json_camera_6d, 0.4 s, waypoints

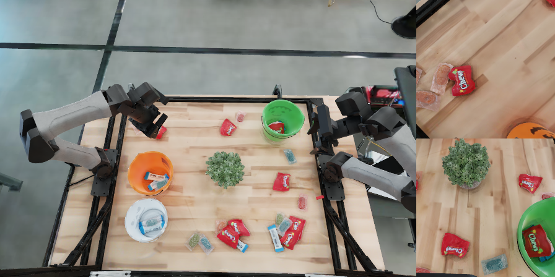R 367 15 910, -67 28 69, 4 -91 41, 74. L -228 -26 981, 25 22 94, 74 58 -33, 68. Camera 1045, -1 -41 -91
{"right": {"position": [0.367, 0.015, 0.910], "rotation": [-0.744, -0.297, -0.598, 0.036, -0.912, 0.408], "gripper": 0.074}, "left": {"position": [-0.228, -0.026, 0.981], "rotation": [0.621, -0.784, 0.017, 0.744, 0.582, -0.329], "gripper": 0.068}}

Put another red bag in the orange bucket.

{"right": {"position": [0.367, 0.015, 0.910], "rotation": [-0.744, -0.297, -0.598, 0.036, -0.913, 0.407], "gripper": 0.074}, "left": {"position": [-0.239, -0.032, 1.077], "rotation": [0.461, -0.874, 0.155, 0.882, 0.431, -0.190], "gripper": 0.068}}
